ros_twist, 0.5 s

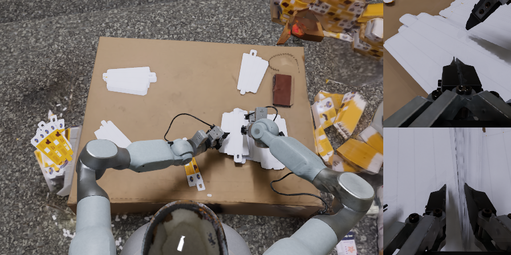R 567 -254 62, 36 5 -93, -1 -100 -6, 20. L 545 -173 65, 47 -70 -53, -81 -59 6, 0. Camera 70 0 1389, 35 0 -94, 3 -100 1

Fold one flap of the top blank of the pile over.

right_twist: {linear: {x: 0.000, y: 0.000, z: 0.000}, angular: {x: 0.00, y: 0.00, z: 0.00}}
right_gripper: {position: 0.020}
left_twist: {linear: {x: 0.009, y: -0.023, z: -0.013}, angular: {x: -0.06, y: -0.15, z: -0.18}}
left_gripper: {position: 0.000}
